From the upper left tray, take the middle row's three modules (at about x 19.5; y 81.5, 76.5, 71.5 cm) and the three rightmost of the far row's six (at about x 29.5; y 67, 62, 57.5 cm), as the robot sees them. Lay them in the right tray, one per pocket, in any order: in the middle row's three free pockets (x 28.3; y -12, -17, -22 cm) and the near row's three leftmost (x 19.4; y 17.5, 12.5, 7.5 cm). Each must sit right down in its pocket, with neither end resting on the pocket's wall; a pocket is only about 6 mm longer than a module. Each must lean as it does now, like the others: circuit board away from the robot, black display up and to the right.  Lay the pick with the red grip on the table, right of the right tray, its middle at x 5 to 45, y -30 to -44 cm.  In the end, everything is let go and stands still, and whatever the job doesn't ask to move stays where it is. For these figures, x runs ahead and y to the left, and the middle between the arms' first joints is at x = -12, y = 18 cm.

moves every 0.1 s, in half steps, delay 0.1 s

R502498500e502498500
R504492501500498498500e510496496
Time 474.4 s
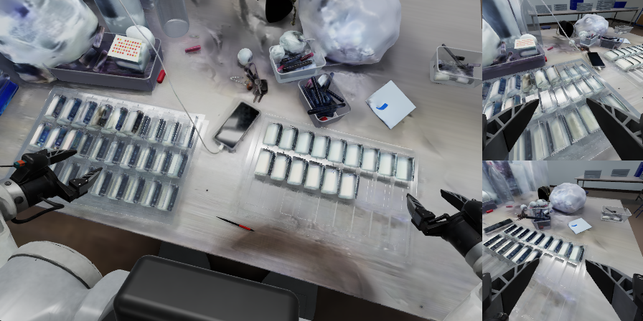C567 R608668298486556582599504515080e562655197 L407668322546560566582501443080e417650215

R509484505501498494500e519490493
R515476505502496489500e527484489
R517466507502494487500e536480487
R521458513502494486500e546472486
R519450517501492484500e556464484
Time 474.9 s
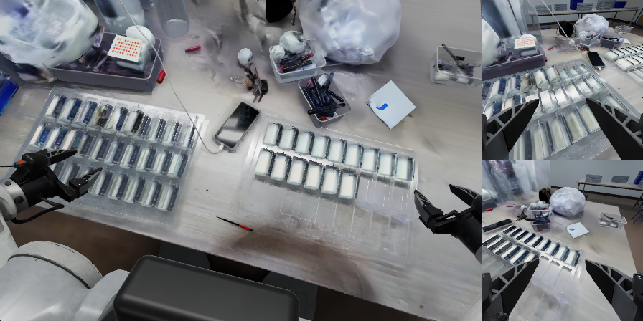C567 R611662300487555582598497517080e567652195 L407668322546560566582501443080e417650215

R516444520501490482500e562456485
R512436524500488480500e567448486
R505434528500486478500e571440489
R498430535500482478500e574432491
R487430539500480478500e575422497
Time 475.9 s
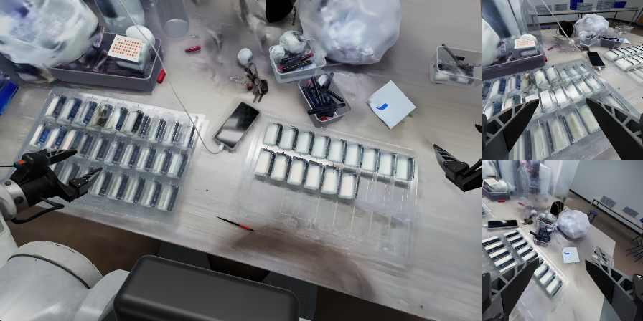C567 R605630318482556581585468541080e599619195 L407668322546560566582501443080e417650215

R408468555491472485500e547384551
R398480553489474486500e539382562
R387494550485474486500e529382574
R376508544483474487500e517384584
R368534535480474489500e504390595
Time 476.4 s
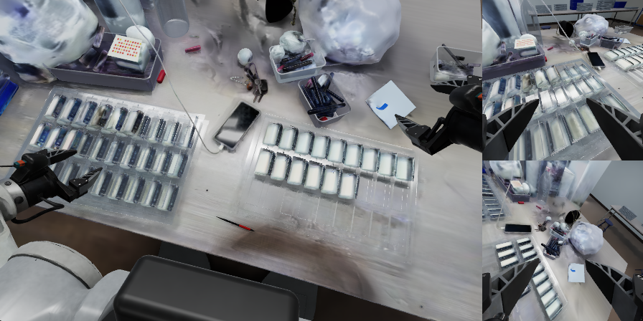C567 R581622332472564572571464560080e609591209 L407668322546560566582501443080e417650215

R367532528480476489500e491394599
R365536520480476489500e478400605
R363562506476478490500e465410610
R367574495476482490500e453420612
R371582482474482488500e443430614
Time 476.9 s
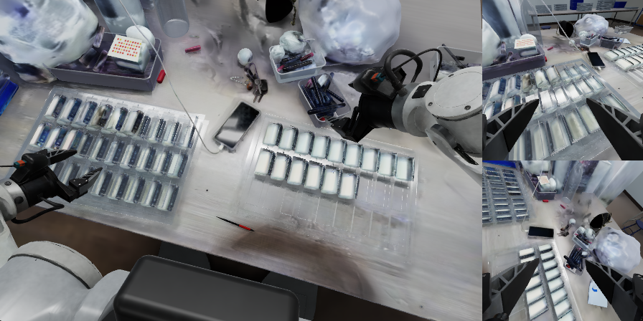C567 R549632337464576554558473577080e605568233 L407668322546560566582501443080e417650215

R377588469473482486500e432442611
R385594459473486486500e424452609
R395600447473488484500e415464604
R406600437475488484500e409474597
R415598430476488482500e406484590
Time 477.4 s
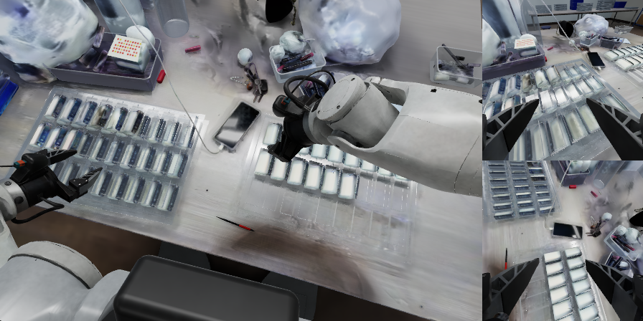C567 R521653329468589533549486586080e588556259 L407668322546560566582501443080e417650215

R428596423476488482500e403494582
R437592418478490481500e403500572
R449588418480492481500e404506564
R457580416480490481500e406512555
R467572418482492481500e411516546
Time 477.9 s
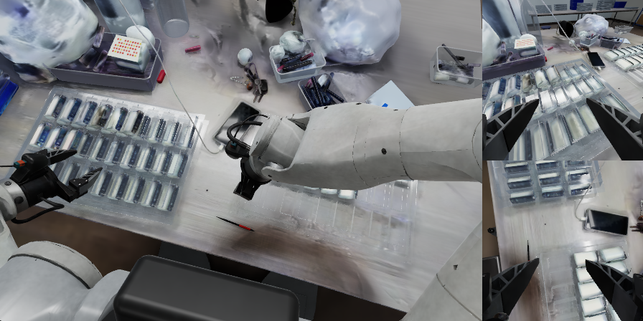C567 R506674311480597514542495591080e565555276 L407668322546560566582501443080e417650215

R476564423486492480500e415518537
R483558428489492482500e422518530
R488550433489494484500e431518524
R492542441491494485500e440518519
R495534450494494489500e449516513
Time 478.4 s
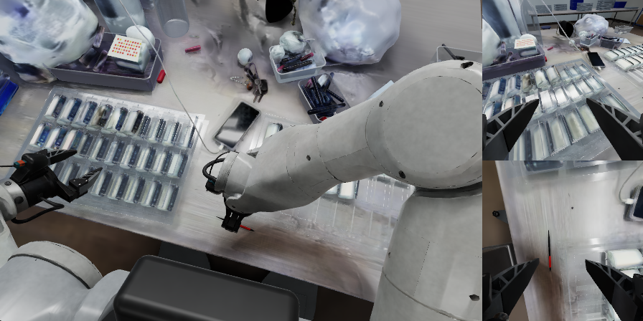C567 R501688295494600504538499592080e547558284 L407668322546560566582501443080e417650215

R499526458494494491500e459512509
R501520469495496493500e470510505
R501512482e480506503
R501506494e492504501
hold
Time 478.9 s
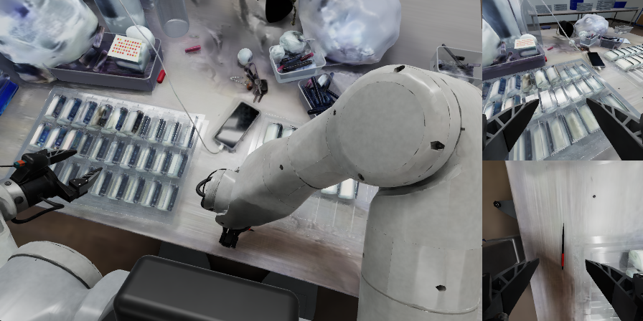C567 R500693287499600500536501593080e540561286 L407668322546560566582501443080e417650215

hold
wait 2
R500504500502500498460
R500508502500500498460
R500510500500500500460
R500510502500500500471
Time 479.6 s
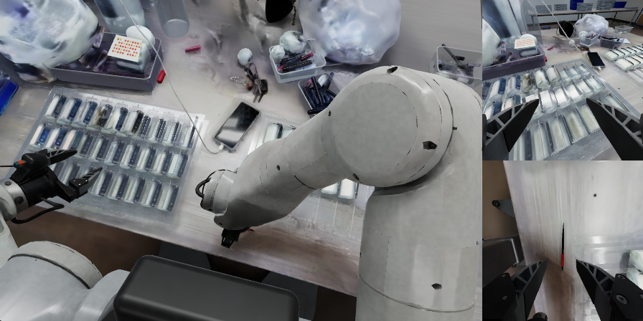C567 R500694287500600500536500593042e539562286 L407668322546560566582501443080e417650215

R500510500500500500483e514518508
R500510502500500500494e518520509
R498510500
R498508502
R498510502
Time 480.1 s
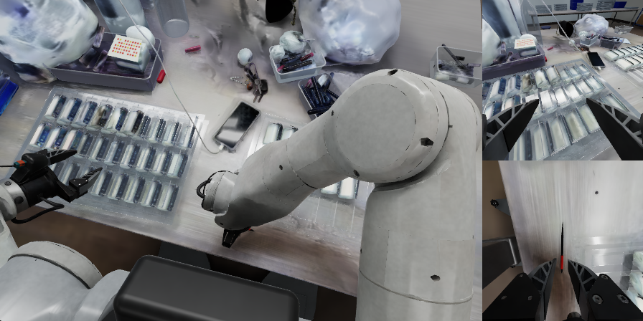C567 R501696288500600500536500593019e541565288 L407668322546560566582501443080e417650215

R498510500
R500510500
R500510500e509516505
R500510500e509516506
R498510498
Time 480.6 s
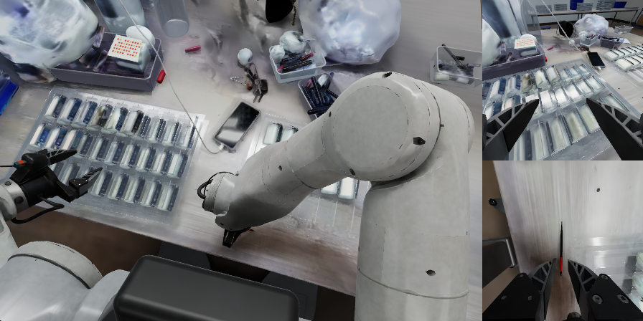C567 R501699288501600500536500593019e541568289 L407668322546560566582501443080e417650215

R498508500
R498510502
R500510502
R500510500
R500510500
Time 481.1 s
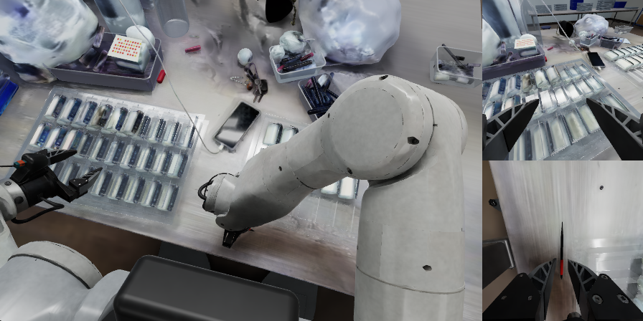C567 R501701288500600500536500593019e541570290 L407668322546560566582501443080e417650215

R498510500
R498510500
R498508500
R500508500
R500506500
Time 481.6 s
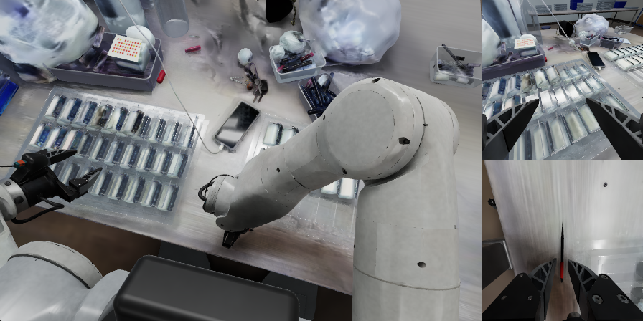C567 R500703288500600500536500593019e540572290 L407668322546560566582501443080e417650215

R500504500
R498504502
R498504502
R500504500
R500504500
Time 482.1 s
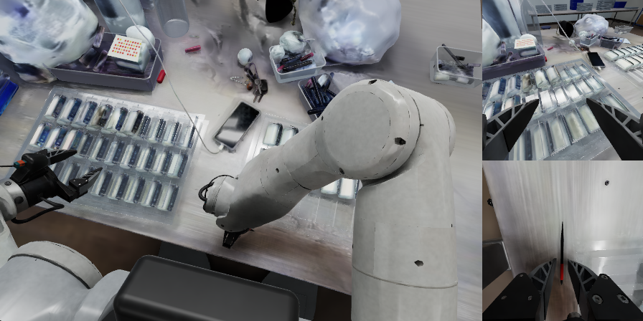C567 R500704288500600500536500593019e540573290 L407668322546560566582501443080e417650215

hold
R498504502
R498504502
R500504500
R500500500
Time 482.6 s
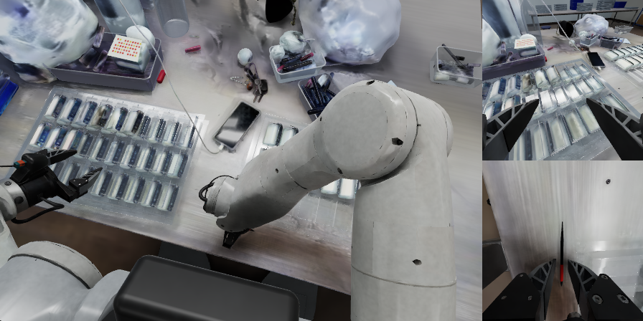C567 R501705288500600500536500593019e540573291 L407668322546560566582501443080e417650215

hold
R500498500
R500496500
hold
R500498500500500500481
R500498500500500500481
R500498500500500500493
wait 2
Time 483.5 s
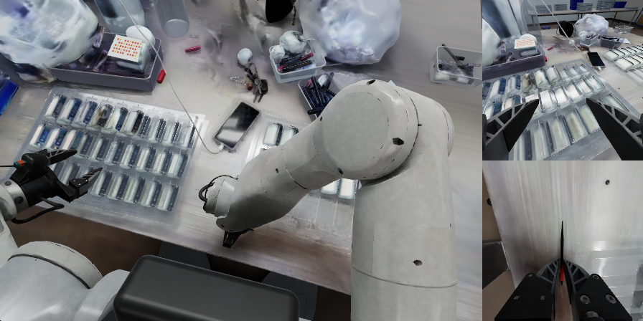C567 R501704288500600500536500593005e540573290 L407668322546560566582501443080e417650215

hold
R500496500
R500490500
R500482500
R500474500
R500464502
R501458504
R530454497
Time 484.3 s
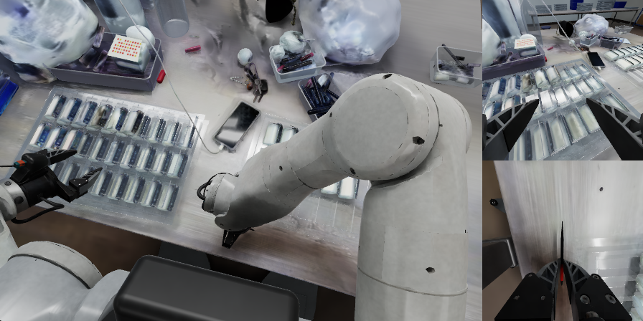C567 R500698287500600500536500593005e542567288 L407668322546560566582501443080e417650215

R559452490
R575452487
R573450489
R544468496
R515488505
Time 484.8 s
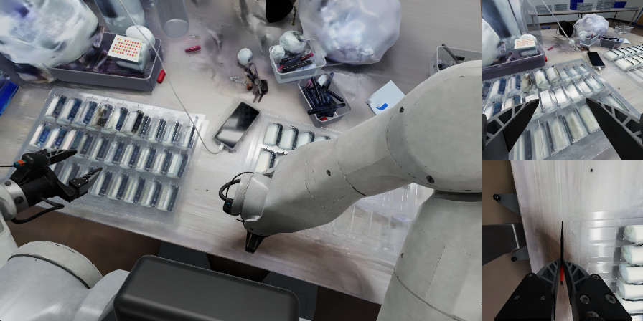C567 R514688284501600499536500593005e553556282 L407668322546560566582501443080e417650215

hold
hold
hold
R503500508502502502496e504500499
R515504530507504503496e511498496
R536506557511508504496e523498492
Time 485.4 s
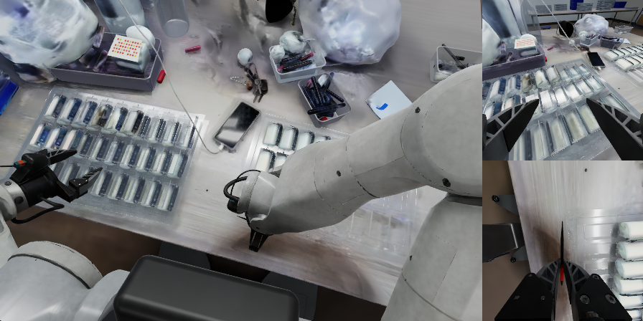C567 R516687285500600501537499593005e555555280 L407668322546560566582501443080e417650215

R560506585517512505497e534498488
R585506603521514504497e546498482
R613504610523514504497e555498476
R641502607525514504497e562498471
R669500592524512500497e567500464
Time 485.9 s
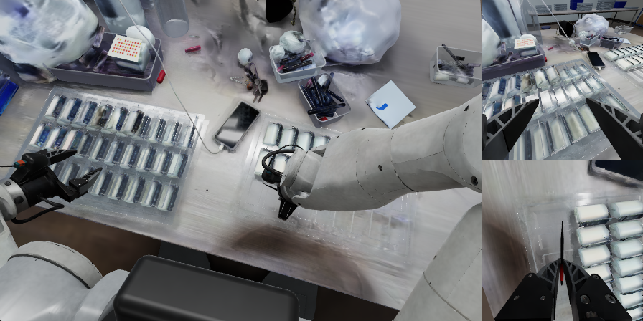C567 R536689307496598517544486589005e565555276 L407668322546560566582501443080e417650215

R692498564522510496497e570502459
R709500532515506495497e571504453
R714504493509502494497e570508449
R713508454503500491497e570512445
R704512411495498493497e565514442
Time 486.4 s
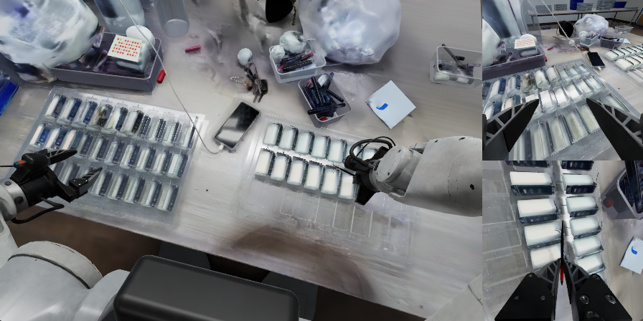C567 R585690315500595530545473585004e581556266 L407668322546560566582501443080e417650215

R686516380489496494497e559516443
R663520353481496495497e553518444
R634520338477496498497e547518445
R609516335476496500497e540518450
R582514343476496502497e533516456
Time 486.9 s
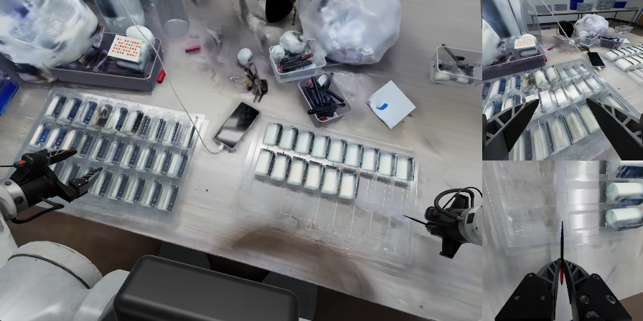C567 R626695280502599515539486591005e594560253 L407668322546560566582501443080e417650215

R560510366480496502497e524514463
R539506398484498503497e518512473
R520502440490498502497e509506484
R511500480e503502493
hold
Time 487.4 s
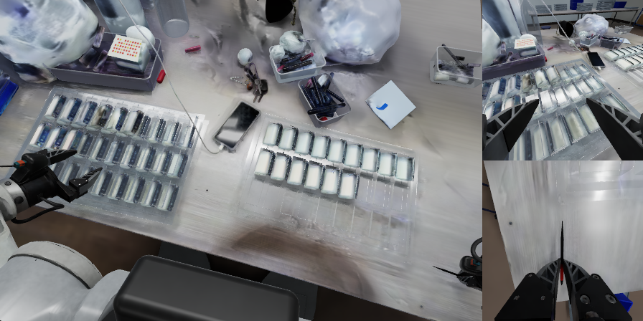C567 R637697253500600500536500593005e599563246 L407668322546560566582501443080e417650215

hold
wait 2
L500500502e496498501
L499498504500504502500e486496502
L498498511499508506500e471490507
L497496517500512510500e457484512
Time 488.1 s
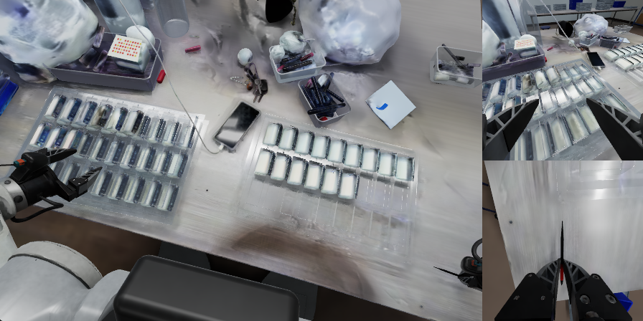C567 R638696253500600500536500593005e599563246 L407668322546560565581502441080e415649215

L496496521498516513500e444478516
L496496523496520513500e434470520
L497498529497522515500e425462525
L499500531497524517500e422452532
L502502532493528519500e419444539
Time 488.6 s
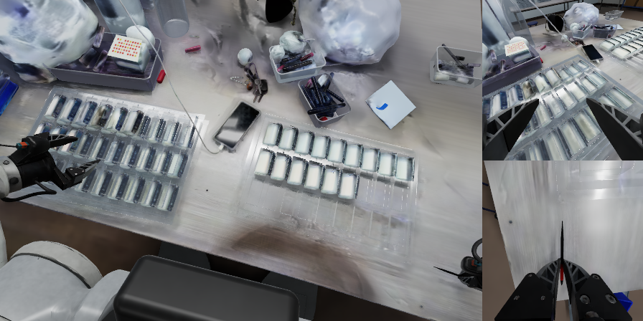C567 R638696253501600500536500593005e599563246 L406666329549566557570509429080e400642221

L504504532492530522500e417436549
L506504533492530522500e423426556
L508510533490530522500e428420563
L508514533488530524500e436414574
L509516531486530527500e447410582
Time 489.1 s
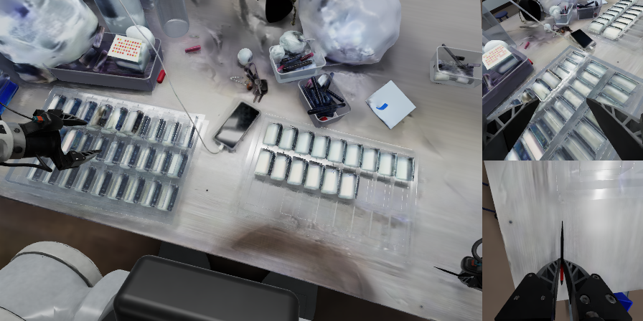C567 R638696253501600500536500593005e599563246 L408667338548579539547515413080e381624234

L509518531486532527500e459406589
L511520530486530525500e472406594
L509524529486528527500e486408596
L511524529486528527500e499410600
L511524529486526527500e513414599
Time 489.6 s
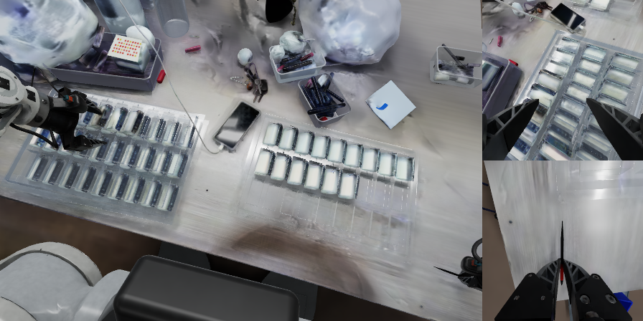C567 R638696253501600500536500593005e599563246 L411671346536591519519513403080e373602257

L509522529489526528500e525422597
L513524526488524526500e535432593
L511518529492522524500e544436586
L513514530494522523500e548444579
L513514526494520521500e551454570
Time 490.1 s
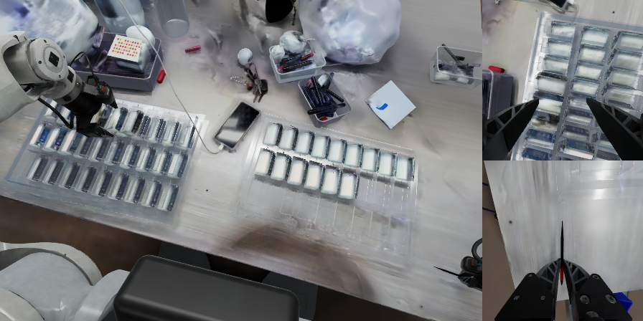C567 R638696253501600500536500593005e599563246 L415675354517598505495506400080e381583280

L515514526495518519500e552462562
L512514522497514517500e550470552
L513510518498512514500e544476543
L511508514498510513500e536482532
L508506511499508508500e528488523
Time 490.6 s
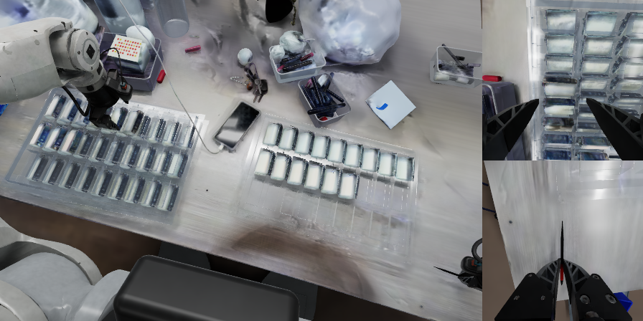C567 R638696253501600500536500593005e599563246 L418678360503600500481501402080e392575294

L505504507499504504500e517494513
Le507498505
hold
hold
hold
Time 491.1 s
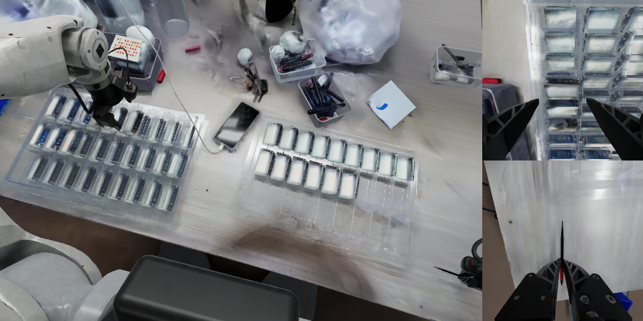C567 R638696253501600500536500593005e600563246 L419679361500600500479500402080e396574297

hold
R500508500 L502512502
R500516500 L502524502
R499522496 L502528500
R499522494 L502530500
R499522494 L502530500
R499516494 L500522500
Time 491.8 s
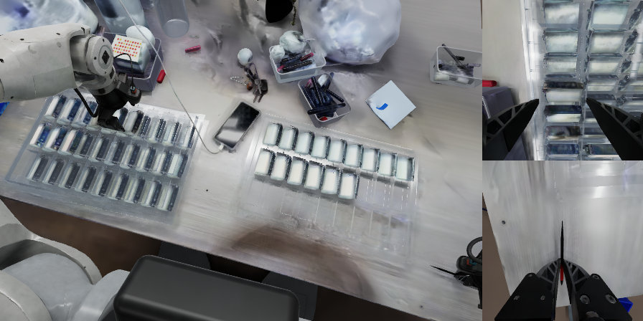C567 R638700254500600501535499594005e601566246 L420684361500600500479500402080e397576299

R499514494 L500516500
R501516496 L500516502
R501514496 L500514500
R501512494 L500510500
R499508496 L500506500
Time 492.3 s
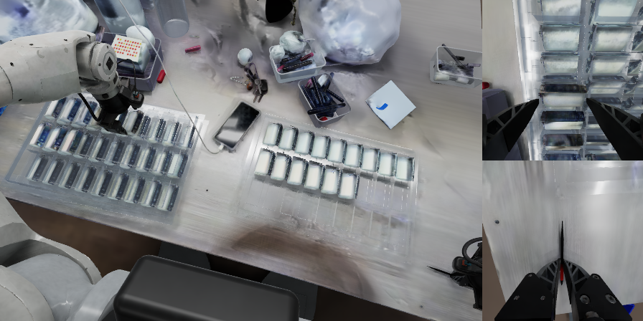C567 R638703254500600500536499593005e602568246 L420688361500600500479499402080e398578300

R499506496 L500506500
R499504496498502500515 L500502500502502500477
R502502498498502500515 L500500500500502500477
R502502498500500500511 L500500500500500500487
L500500500500498500489
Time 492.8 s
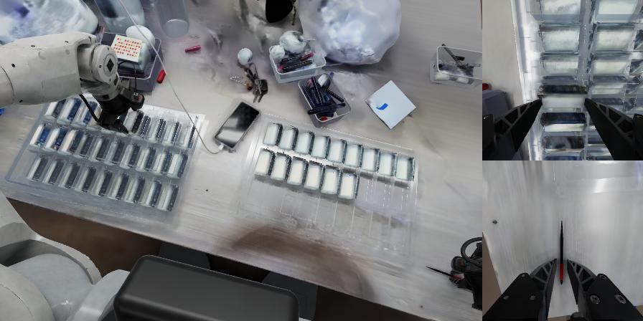C567 R638704254500600500536500593017e602569246 L420689361500600500478500403068e398578300

R497502496 L500500500500500500489
L500500500500500500489
hold
R500494498 L500496500
R500490498 L502490500
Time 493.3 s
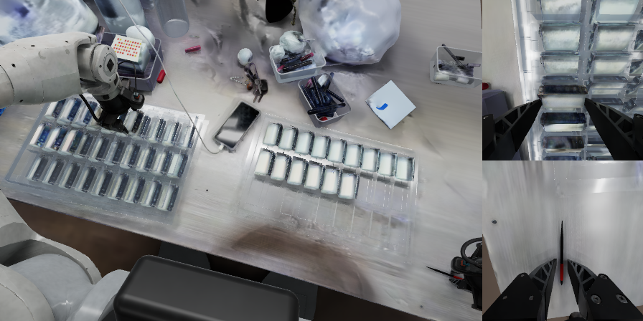C567 R638704253500600500536500593018e602569246 L420689361500600500478500402068e398578300

R501482504500500500507 L502482500
R501476506500500500507 L502478500
R501472508502500500511 L502474500
R501468508502500500507 L504470499
R501456508502500500515 L506460499
